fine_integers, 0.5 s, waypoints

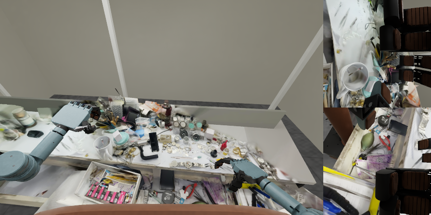R 336 -312 25, -34 32 -88, -92 8 38, 106, tips -75 -55 119, -105 -172 114, -85 -192 106, -14 -81 61, 5 -92 52. L 508 330 249, 26 3 -97, 96 11 26, 35, tips -73 78 104, -75 121 111, -53 135 111, -12 83 62, 8 92 53. Base. Camera 57 0 704, 78 1 -63, 1 -100 -1
33612,-31236,2527,19680,-22700,-7431,10612,-7541,-5529,11931,-10495,-17151,11407,-8528,-19203,10640,-1407,-8129,6117,541,-9158,5203,50757,33020,24859,19665,22028,2866,3546,-7263,7812,10431,-7456,12115,11068,-5270,13490,11068,-1211,8266,6151,835,9161,5262,0,0,0

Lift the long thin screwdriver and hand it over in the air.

32816,-31840,2527,19753,-22711,-7478,10405,-7534,-5575,11910,-10505,-17169,11401,-8514,-19176,10654,-1408,-8143,6151,543,-9182,5273,50774,33025,24865,19738,22026,2810,3637,-7179,7903,10327,-7451,12103,11063,-5216,13348,11028,-1209,8246,6107,835,9164,5273,1,-3,-14
